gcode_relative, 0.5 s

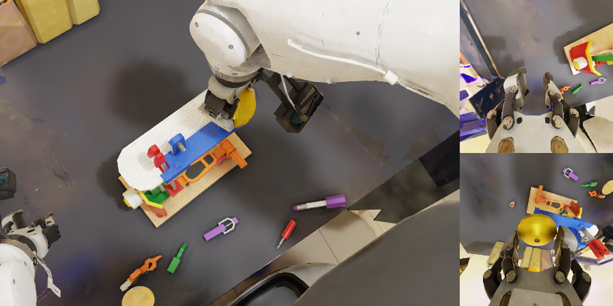R 442 -117 263, -3 4 -100, -36 93 5, 74. L 476 247 177, 47 -18 -87, -34 -94 1, 30. Camera 208 46 1001, 22 -15 -96, -56 -83 0

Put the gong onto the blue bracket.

T1 G91 G1 X-5.1 Y12.7 Z-0.3 A-0.1 B-1.6 C-2.2 S33.2
T2 G91 G1 X0.0 Y0.0 Z0.0 A0.0 B0.0 C0.0 S31.4
